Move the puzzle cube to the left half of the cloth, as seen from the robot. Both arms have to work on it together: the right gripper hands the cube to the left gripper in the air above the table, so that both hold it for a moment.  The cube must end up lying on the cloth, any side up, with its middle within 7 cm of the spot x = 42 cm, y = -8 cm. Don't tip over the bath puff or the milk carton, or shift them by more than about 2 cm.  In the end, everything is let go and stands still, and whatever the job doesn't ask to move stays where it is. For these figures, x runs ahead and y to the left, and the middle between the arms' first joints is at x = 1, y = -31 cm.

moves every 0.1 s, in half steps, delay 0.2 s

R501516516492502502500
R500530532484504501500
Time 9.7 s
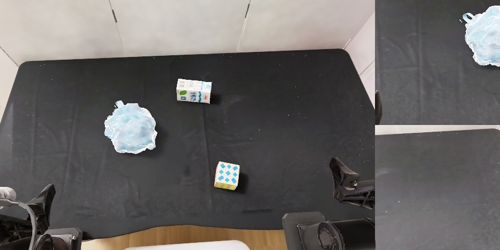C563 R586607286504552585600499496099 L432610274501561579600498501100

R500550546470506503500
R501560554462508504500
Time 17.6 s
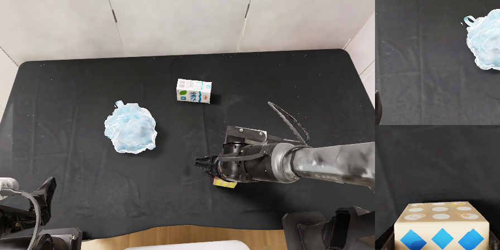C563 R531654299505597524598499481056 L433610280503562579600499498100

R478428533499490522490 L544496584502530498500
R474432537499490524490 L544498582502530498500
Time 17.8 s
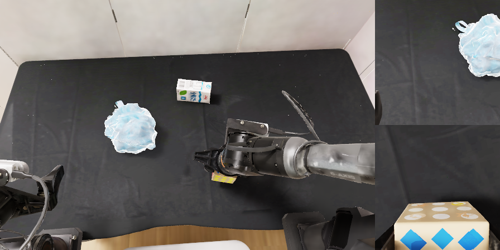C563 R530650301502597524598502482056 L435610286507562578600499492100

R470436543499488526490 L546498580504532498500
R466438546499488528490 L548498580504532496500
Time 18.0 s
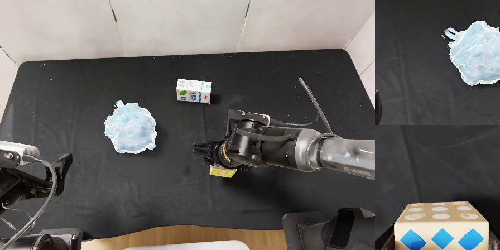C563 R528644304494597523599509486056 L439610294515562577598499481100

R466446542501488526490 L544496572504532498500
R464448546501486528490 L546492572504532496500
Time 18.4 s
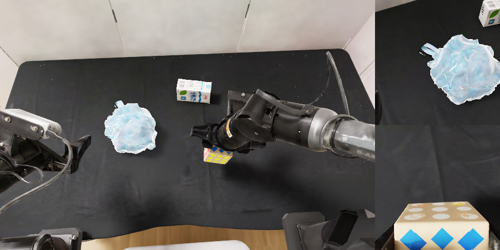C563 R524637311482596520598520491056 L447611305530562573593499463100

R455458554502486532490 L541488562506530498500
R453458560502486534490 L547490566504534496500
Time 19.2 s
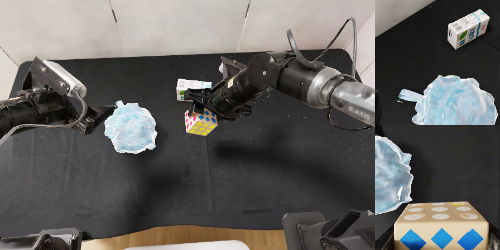C563 R512628328449585513586551504056 L459610326554561558574500432100

R461468550503488528490 L544496534500534494500
R457468558500486532490 L546496540498536494500
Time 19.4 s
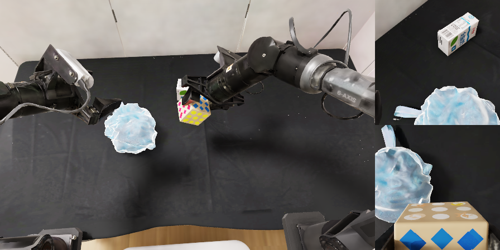C563 R509627332443581511582557506056 L461610329559561554567501426100

R463470552503488526490 L540498534500532494500
R463470554503490526490 L540498534500532496500
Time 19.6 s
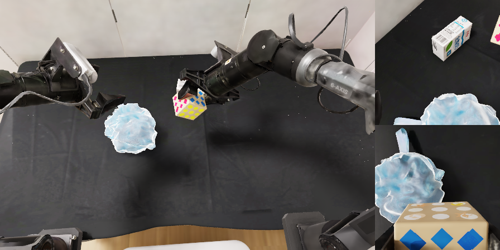C563 R506626336438578509578562508056 L464610332563560549561500421100

R461470552501490526490 L540500534500530496500
R461468552501490526490 L538498534498530496500
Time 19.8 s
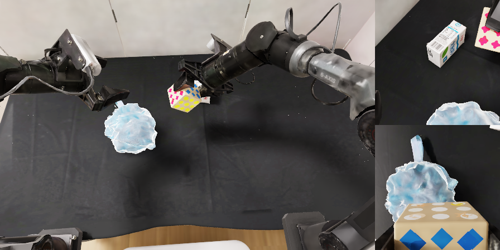C563 R503626342431572507573568511056 L467610337568560542553500415100

R472472539501492522490 L529502521498524496500
R476472531503494518490 L529506515498520496500
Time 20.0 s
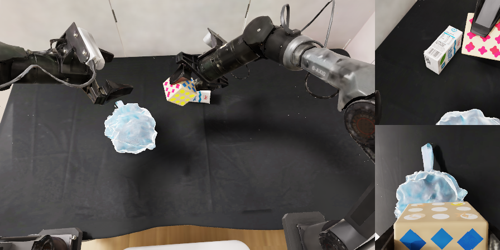C563 R500625347427568505568572512056 L469610341571559537546500411100

R479474529503494516490 L531506514498518498500
R481474527503494514490 L531506512498516498500
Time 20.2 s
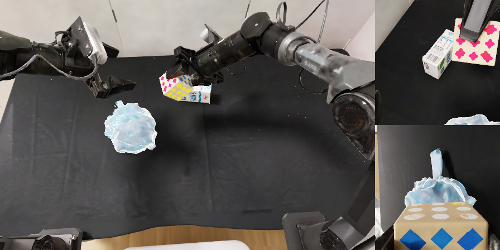C563 R498625349424565503565575513056 L471611342573559534542500409100

R483474523503496512490 L528506509498514498500
R487474521503496512490 L524506507498514498500
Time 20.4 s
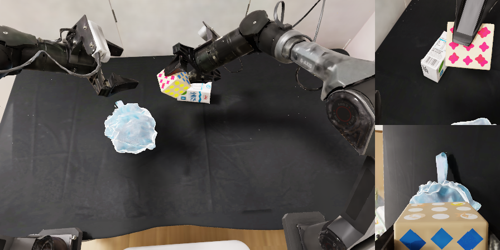C563 R497625351422563502563577514056 L473611344574559531539500408100

R487474519503498512490 L522506505498514498500
R487474519501498512490 L522506505498512496500
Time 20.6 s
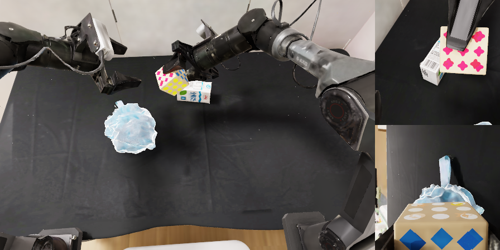C563 R496625352422562502562577514055 L473612345575559530537500407100

R487474517502498510490 L522504505498512496500
R489474515504498510490 L520504503498510498500
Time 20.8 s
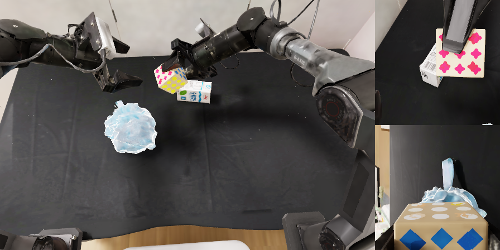C563 R495624354420561501560579514055 L475612346576559528534501406100

R494476510502498508490 L516500499496508498500
R496476506502498508490 L512500495496506498500
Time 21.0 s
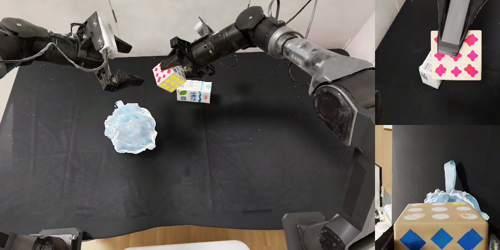C563 R494624355420560501559579515055 L475613347576559527533501406100

R498476504504500506490 L510500495496506496500
R498476504504500506490 L510500495496504496500
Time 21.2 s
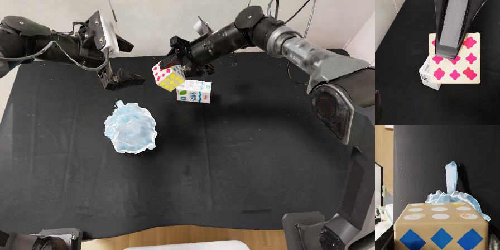C563 R494624355420559500559579515055 L476613348576559526532501405100

R498476504504500506490 L510500495
R498478504504500506490 L508498496
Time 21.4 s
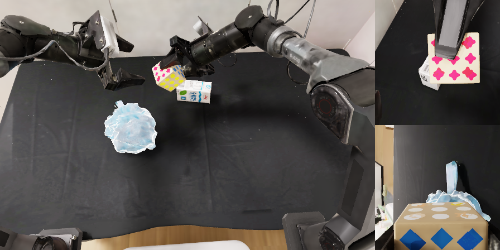C563 R494624355419559500558580515055 L476613347576559525531500405100

R498482504 L506498496
R500486502 L504498498
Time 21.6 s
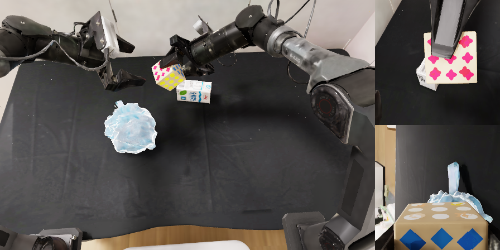C563 R494624356419558500558580515055 L476613347577559524530500405100

R500490500
R500494500
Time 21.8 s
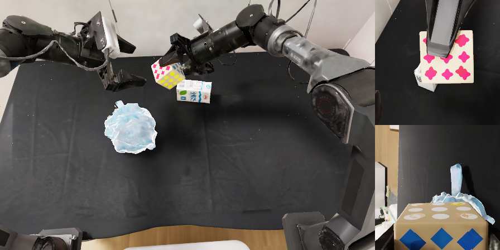C563 R493622356418557501557581515055 L477613347577559524530499404100

hold
hold
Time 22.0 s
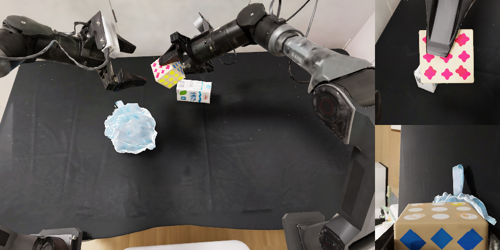C563 R493622356418557501556581516055 L477613347577559524530499405100

hold
hold
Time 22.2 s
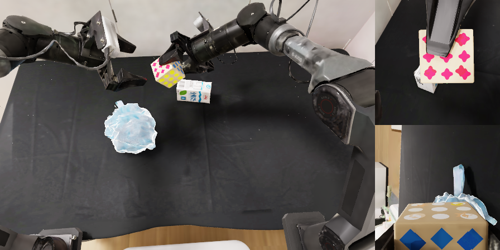C563 R493621356418557501556581516055 L477613347578559524530499405100

L524518505
L546534510
L555542515
L539536514
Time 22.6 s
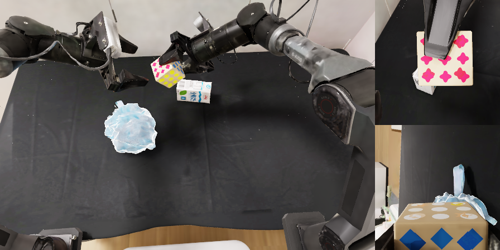C563 R493621356418557501556581516055 L479614347578558523529498404100

L531532514
L525528513
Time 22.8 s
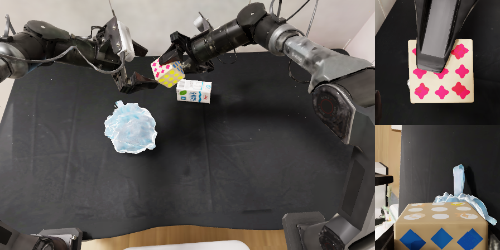C563 R493621356418557501556581516055 L484617347578558522528498404100

L523526513
L519522511
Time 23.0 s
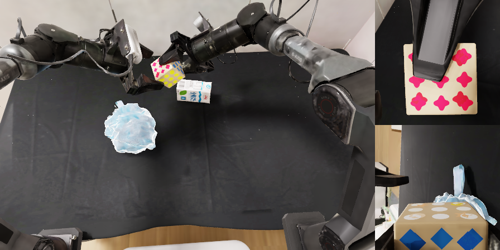C563 R493621356418557501556581516055 L488620348578558522529498404100

L515516511
L511512511
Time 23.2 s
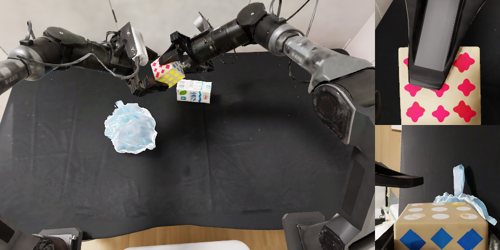C563 R493621356418557501556581516055 L490622349578558522529498404100

L511510511
L511510513
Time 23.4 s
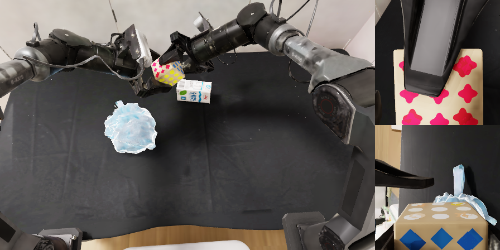C563 R493621356418557501556581516055 L491623349578559522529497404100

L511508513
L507506512
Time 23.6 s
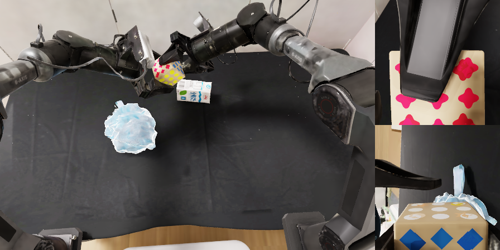C563 R493621356418557501556581516055 L492624349578559522529497404100

L502502510
L500498510
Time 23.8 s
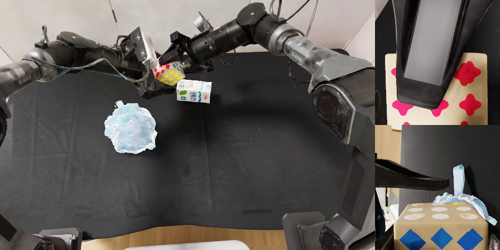C563 R493621356418557501556581516055 L494625349578559522529497404100

L498496510
L498498508
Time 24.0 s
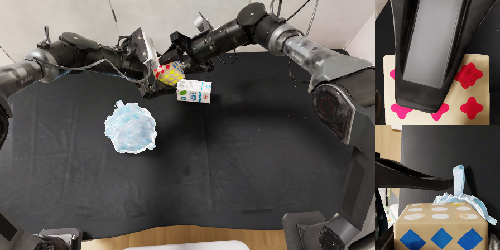C563 R493621356418557501556581516056 L494625350578559522529497404100

L498498508
L498498506
L498498504
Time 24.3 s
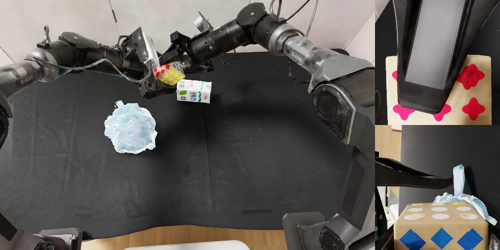C563 R493621356418557501556581516056 L494625350578559523529498404100

hold
hold
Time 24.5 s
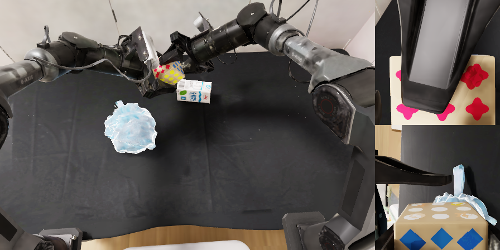C563 R493621356418557501556581516056 L493625350578559523530498405100

L500500500502500502460
L500500500502500502460
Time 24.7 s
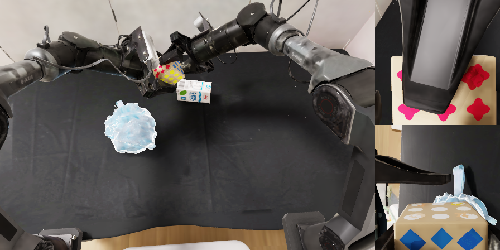C563 R493621356418557501556581516056 L493625350577559523530498405100

L500498500502500500460
L500498498500502500460
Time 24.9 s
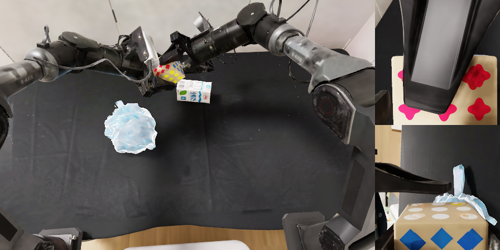C563 R493621356418557501556581516056 L493625351577559524530499405066

L500498498500502500460
L500498498500502500460
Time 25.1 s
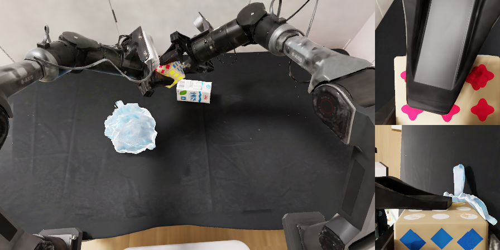C563 R493621356418557501556581516056 L493625351577559524530499405056

L500498498500502500460
hold
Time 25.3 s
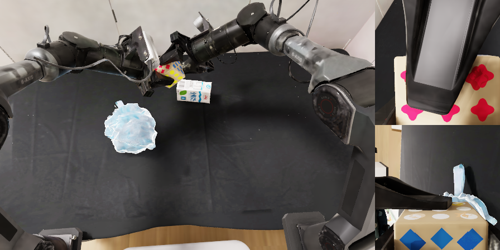C563 R493621356418557501556581516056 L493625351577559524530499405056

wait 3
R500502500500500498540
R500502500500500498540
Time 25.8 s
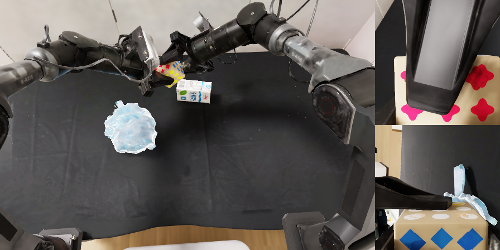C563 R493621356418557501556581516056 L493625351577559524530499405056

R500502500500500500536
R502502498500500498516
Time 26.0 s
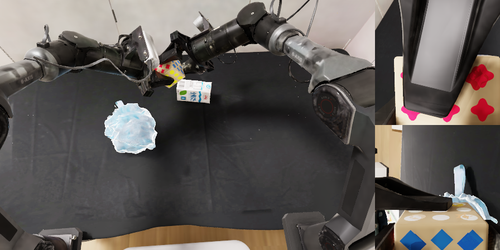C563 R493621356418557501556581516072 L493625351577559523529499404056

hold
hold
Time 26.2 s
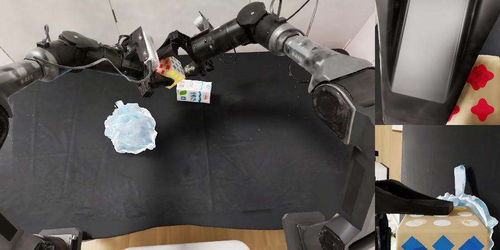C563 R493621356418557501556581515098 L494625350577559523529499404056

hold
hold
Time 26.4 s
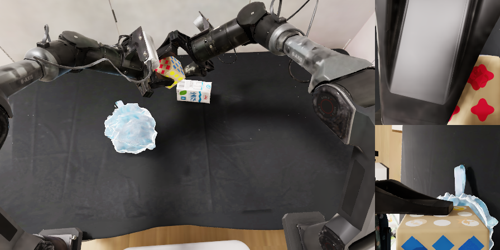C563 R493621356418557501556581515098 L494625350577559523529499404056

R526488499 L475504511
R548474496 L451508520
